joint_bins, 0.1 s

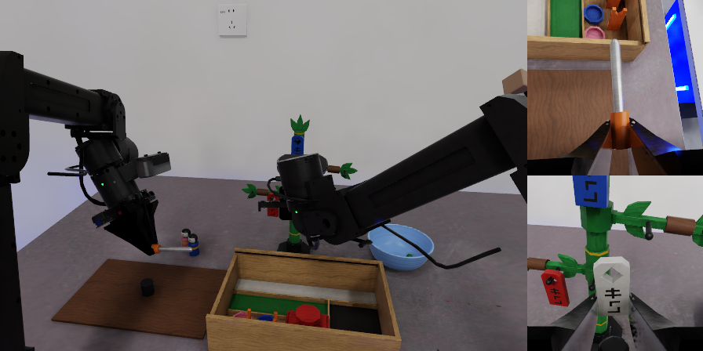R joints 47 109 69 20 40 12, 441 -4 172, 95 7 -30, 8 -100 3, 24. L joints 5 102 84 -87 29 97, 279 245 144, -20 -50 -84, -98 1 22, 13. Camera -195 -17 478, 92 14 -38, 15 -99 0

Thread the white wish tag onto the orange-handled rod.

127 128 126 128 105 120 39 128 128 128 128 128 128 0
